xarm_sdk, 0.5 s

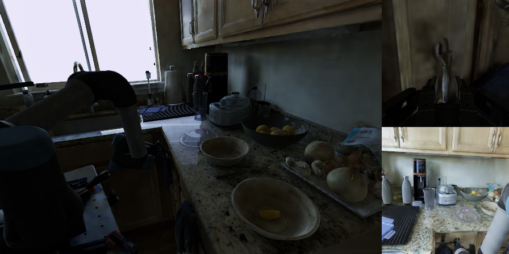R 517 399 -124, 82 -27 -50, -48 15 -87, 28. Camera 98 -480 424, 53 77 -37, 81 -58 -4
arm.set_servo_cartesian([517.3, 399.4, -123.7, -120.0, -0.3, -108.1])
arm.set_gripper_position(279)

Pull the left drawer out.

arm.set_servo_cartesian([519.2, 398.5, -125.7, -120.1, -0.3, -108.1])
arm.set_gripper_position(171)
